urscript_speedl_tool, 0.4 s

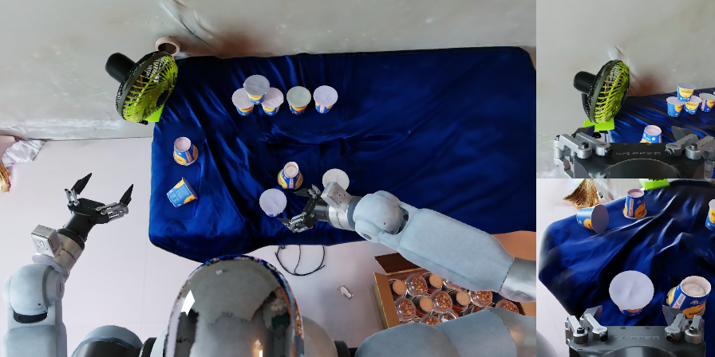R 55 1078 400, -58 74 34, 51 0 86, 82. L -355 950 421, 27 31 91, 96 -2 -28, 104. Camera 1159, 0 91 41, 100 0 0

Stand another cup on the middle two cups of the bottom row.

speedl(in_tool([0.001, 0.000, 0.087, 0.00, -0.01, 0.00]), a=5) # right
rq_move(19) # right
speedl(in_tool([0.000, 0.000, 0.000, 0.00, 0.00, 0.00]), a=5) # left
rq_move(0) # left
